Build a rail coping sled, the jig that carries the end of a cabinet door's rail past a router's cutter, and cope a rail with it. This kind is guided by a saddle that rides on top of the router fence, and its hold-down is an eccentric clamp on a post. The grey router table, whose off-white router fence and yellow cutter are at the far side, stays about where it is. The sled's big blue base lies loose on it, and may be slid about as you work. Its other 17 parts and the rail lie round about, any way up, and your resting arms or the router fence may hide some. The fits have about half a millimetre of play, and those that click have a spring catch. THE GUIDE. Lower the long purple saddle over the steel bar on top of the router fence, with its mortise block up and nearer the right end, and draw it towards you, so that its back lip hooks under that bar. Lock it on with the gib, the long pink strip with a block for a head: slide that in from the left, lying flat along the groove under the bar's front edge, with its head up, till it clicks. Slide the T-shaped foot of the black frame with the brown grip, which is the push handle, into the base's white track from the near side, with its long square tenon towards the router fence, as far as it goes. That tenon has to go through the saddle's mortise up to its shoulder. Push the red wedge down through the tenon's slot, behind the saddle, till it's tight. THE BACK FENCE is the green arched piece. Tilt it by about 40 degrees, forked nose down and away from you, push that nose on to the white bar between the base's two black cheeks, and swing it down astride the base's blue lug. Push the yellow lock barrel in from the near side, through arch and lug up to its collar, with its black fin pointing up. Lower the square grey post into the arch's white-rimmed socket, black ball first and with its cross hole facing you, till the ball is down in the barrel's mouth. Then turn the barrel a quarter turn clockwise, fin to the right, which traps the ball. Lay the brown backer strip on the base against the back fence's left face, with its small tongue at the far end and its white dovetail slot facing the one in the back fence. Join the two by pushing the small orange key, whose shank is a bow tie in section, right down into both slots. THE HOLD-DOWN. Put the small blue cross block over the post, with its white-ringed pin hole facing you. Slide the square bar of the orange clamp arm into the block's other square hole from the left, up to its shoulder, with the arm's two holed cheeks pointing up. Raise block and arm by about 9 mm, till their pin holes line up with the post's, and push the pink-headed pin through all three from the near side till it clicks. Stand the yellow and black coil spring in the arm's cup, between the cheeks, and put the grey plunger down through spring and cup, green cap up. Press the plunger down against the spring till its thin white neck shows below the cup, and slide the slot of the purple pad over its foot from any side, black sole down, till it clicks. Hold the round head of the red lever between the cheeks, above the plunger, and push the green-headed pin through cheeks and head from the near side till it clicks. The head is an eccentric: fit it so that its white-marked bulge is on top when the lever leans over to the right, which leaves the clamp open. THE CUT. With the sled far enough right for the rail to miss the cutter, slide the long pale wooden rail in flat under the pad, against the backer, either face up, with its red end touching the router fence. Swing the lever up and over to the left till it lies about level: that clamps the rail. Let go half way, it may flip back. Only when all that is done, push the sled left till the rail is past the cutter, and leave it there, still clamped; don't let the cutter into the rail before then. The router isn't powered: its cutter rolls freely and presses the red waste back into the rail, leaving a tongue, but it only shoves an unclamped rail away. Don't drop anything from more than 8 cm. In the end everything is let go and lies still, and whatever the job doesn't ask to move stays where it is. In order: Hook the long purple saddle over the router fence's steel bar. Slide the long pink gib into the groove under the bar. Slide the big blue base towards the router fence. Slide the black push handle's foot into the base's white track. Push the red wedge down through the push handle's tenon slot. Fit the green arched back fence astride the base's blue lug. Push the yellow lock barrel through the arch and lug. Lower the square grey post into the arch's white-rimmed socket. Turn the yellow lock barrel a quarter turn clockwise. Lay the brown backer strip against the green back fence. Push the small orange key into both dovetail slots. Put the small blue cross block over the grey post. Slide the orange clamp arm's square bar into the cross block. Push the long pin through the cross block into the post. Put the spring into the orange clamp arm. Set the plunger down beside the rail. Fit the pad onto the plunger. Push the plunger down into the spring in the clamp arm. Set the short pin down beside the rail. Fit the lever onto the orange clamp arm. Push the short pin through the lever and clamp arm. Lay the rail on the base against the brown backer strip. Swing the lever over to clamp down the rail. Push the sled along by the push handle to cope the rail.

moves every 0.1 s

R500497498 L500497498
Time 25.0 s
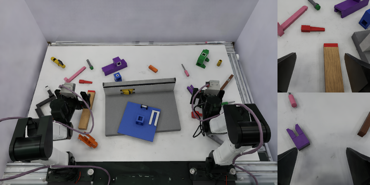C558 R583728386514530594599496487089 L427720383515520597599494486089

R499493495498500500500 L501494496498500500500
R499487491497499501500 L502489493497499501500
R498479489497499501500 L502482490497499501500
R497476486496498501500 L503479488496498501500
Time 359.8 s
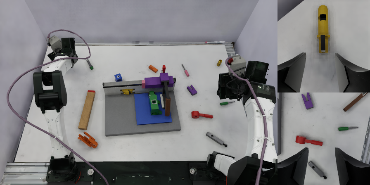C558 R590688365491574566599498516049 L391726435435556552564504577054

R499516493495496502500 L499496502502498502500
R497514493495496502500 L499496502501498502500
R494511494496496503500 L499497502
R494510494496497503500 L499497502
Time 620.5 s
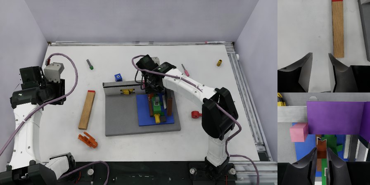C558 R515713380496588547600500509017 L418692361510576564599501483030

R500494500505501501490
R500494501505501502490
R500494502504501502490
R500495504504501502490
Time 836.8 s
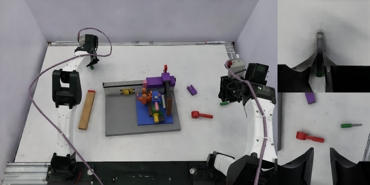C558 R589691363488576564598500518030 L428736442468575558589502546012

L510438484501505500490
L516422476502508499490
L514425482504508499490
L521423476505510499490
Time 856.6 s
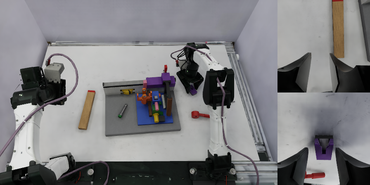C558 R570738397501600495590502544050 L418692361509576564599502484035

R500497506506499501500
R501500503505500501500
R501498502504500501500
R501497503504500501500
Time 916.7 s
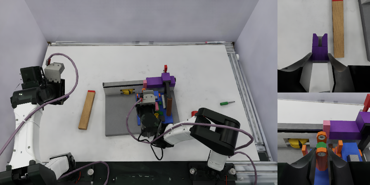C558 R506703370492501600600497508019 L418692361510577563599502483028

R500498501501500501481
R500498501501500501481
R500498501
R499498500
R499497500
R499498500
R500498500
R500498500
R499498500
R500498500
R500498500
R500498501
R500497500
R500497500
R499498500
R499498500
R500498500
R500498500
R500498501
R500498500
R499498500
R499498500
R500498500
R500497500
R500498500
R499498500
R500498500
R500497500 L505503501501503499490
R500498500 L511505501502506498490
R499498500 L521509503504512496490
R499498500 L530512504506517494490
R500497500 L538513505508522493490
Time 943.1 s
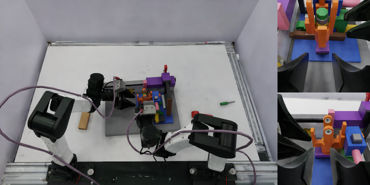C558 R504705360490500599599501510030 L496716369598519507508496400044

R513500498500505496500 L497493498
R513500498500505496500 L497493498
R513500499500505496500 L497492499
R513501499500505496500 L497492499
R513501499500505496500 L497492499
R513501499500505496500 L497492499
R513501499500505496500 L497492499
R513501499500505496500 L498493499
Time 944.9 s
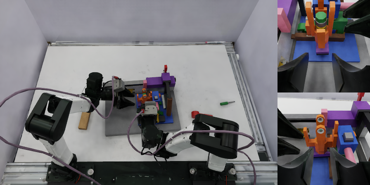C558 R507705360494500600600498506030 L495714369598519507508498400044

L500502499
L500502499
L500502499
L494500499499497502500
L487498498498494503500
L476495497496488505500
L467493498495482507500
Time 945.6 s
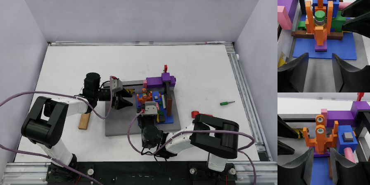C558 R507705360494500600600498506030 L491711368597520511512497401044

L460493499493477509500
L456494499491475511500
R502496499 L453498498489473511500
R504491498499499500500 L451502497486473512500
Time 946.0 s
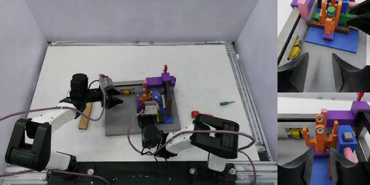C558 R508705360494500600600497506030 L479704368591526532533498406044

R509484499498499501500 L450506495484472512500
R512481499496499502500 L450507494483472512500
R515482501495500502517 L450506494483472512500
R516487503493500501517 L449503495483472512500
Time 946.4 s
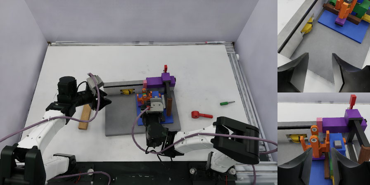C558 R512696358494501600600501506040 L465702365578539549556494417044

R518493506491500500513 L448499496484472511500
R519495508490501500500 L448495497485472511500
R519494508489502501500 L448494496486473511500
R519491509489502503500 L449494495486473511500
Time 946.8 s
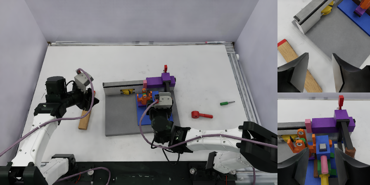C558 R520693360497509600600501503047 L450698364560551562575492434044

R521490510488503505500 L451494495486474511500
R525490510487505505500 L452495495486475510500
R529492510486506506500 L455495495487477510500
R533493510485508507500 L456495495488478509500
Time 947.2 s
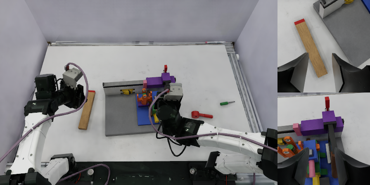C558 R529689362502519598600506497047 L437695363541562567588494453044

R538497509484509507500 L462496495489481508500
R541498509483511508500 L465496496490482507500
R532499507485509508500 L473499498491486506500
R533501506486510509500 L475499499492487505500
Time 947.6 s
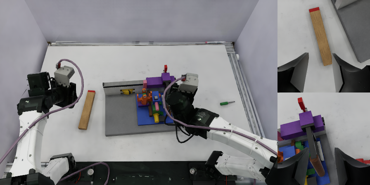C558 R543688365512533594598509484047 L429693361528569567594496465044

R534503506486511509500 L476499500493488505500
R530501506488511509500 L478498502494489504500
R532500507489513510500 L479497503495490504500
R532501508489513510500 L480497503495490504500
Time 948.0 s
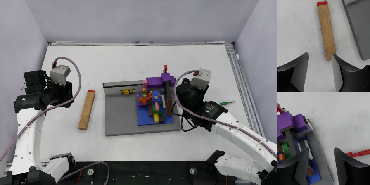C558 R555690367522545586595511470047 L424692360521573565596498472044

R529501508491512509500 L482498503496491504500
R531502509491514509500 L483497503496491504500
R530505509491515509500 L485498503497492503500
R526505510493514509500 L486498504497493503500
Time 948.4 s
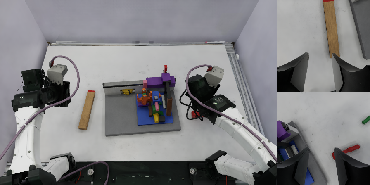C558 R567692368532555577588513454047 L421692359516575564597499477044

R529507510493515508500 L487498504497493503500
R529509510493516509500 L487498504497493503500
R525505511495515508500 L488497505498494502500
R528508512495517507500 L489498505499494502500
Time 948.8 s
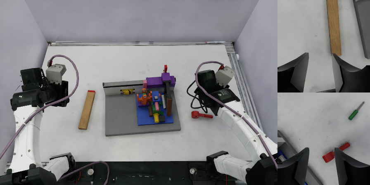C558 R577696369541563566579512440047 L420691359513576563598500479044

R529510512496517507500 L491499505499495502500
R526507513497516506500 L492499506499496502500
R529510513497518506500 L493499506499496501500
R529512514497519506500 L493499506499496501500
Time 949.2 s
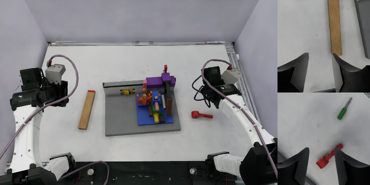C558 R586701370548569554568509428047 L419691359513576563598500480044

R524508513499516505500 L494498506499496501500
R527512512498518504500 L493498506500496501500
R527514512498518504500 L493498506500496501500
R530518514498520504500 L493498506500497502500
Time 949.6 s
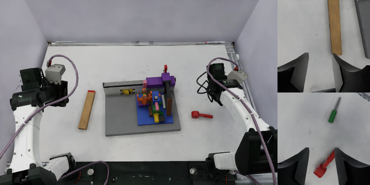C558 R594707371554573542556506417047 L419691359513577563598500480044

R533521513497522503500 L494498506500497502500
R528520512498520502500 L494498506500497501500
R526517514500519501500 L494498506500497501500
R525516513500518499500 L494498506500497502500
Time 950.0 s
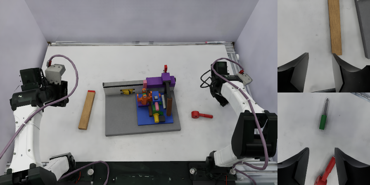C558 R601716372558577527541501409047 L419691359513577563598500480044

R525515513501517498500 L494498506500497502500
R520508512502514497500 L494498506500497502500
R518507513503512496500 L494498506500497501500
R516504515503511495500 L494498506500497501500
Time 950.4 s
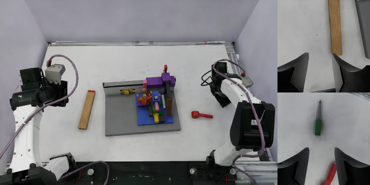C558 R604721372560578519532498405047 L419691359512577563598500480044

R516505516503510495500 L494499506500497501500
R515503514503509496500 L495499506500497501500
R515502512504507496500 L495499506500497501500
R515500512505506496500 L495499505500497501500
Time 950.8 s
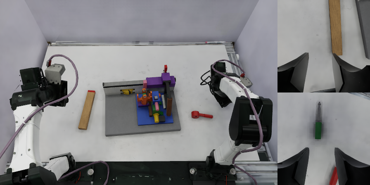C558 R606724373561577516529497404047 L419691359512577563598501481044

R515502513504505496500 L495498505
R514504511503505496500 L495498505
R514506508502505497500 L495498506
R513507507502504497500 L495498506
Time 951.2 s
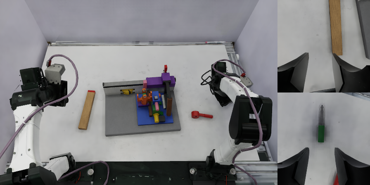C558 R607725375562577517528499404047 L419691359512577563598501481044

R513505506502504497500 L495498506
R511505505501504497500 L495498505
R510506502500504497500 L495498505
R509506501499503497500 L496499505
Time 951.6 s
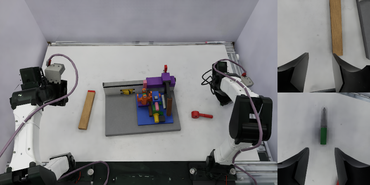C558 R607724376562576519527501404047 L418691359511577563598501481044

R509506501499503497500 L497499504
R509506500499503497500 L497499504
R509506500499503497500 L497499504
R509506500499503497500 L497499504
R509506500498503497500 L497499504
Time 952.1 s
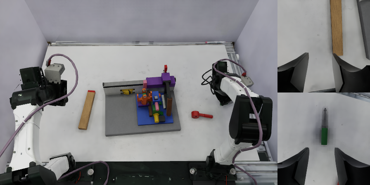C558 R607724376562576519527502404047 L418692359511577563598501482044

R509506499498503497500 L497499504
R509506499498503497500 L498498503
R509506499498503497500 L498498503
R509506499498503497500 L499498503
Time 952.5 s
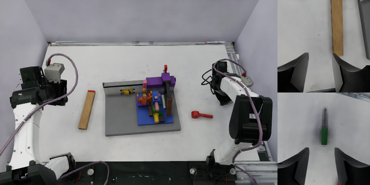C558 R608725376562576519527502404047 L418692359510578562599501483044

R509506499498503497500 L499498503
R508505500499503498500 L499498503
R507502500500503498500 L499498503
R504499502 L499498503
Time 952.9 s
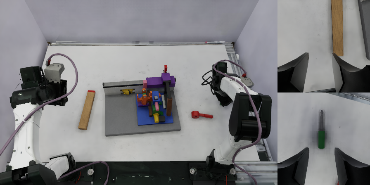C558 R609726376564575516525499403047 L418692360510578562599501483044

R502498502 L499498502
R501498502 L499498502
R501498502 L499498501
R501499502 L500499501
R501499502
R501499502
R501499502
R501499502
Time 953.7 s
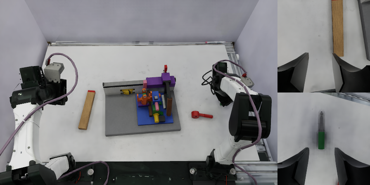C558 R610726376565575516525499403047 L418691360510577563599501483044

R503505502501501499489
R505511503502501497489
R507517502502501496491
R507520500501501496500
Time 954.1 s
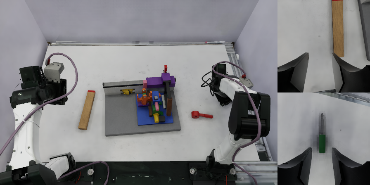C558 R611729376566573516524499403036 L418691360510577563599501483044

R506513501501501497500
R506510503
R506509503
R505510501
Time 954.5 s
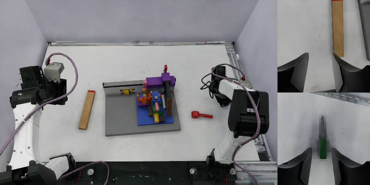C558 R612733377568572516523501403036 L418691360510577563599501483044

R505512500
R504511500
R504509500
R503508499
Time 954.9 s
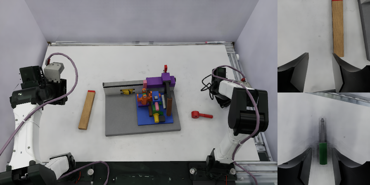C558 R614736378568571516522501402036 L418691360510577563599501483044

R502508499
R501506498
R501505498
R500503497
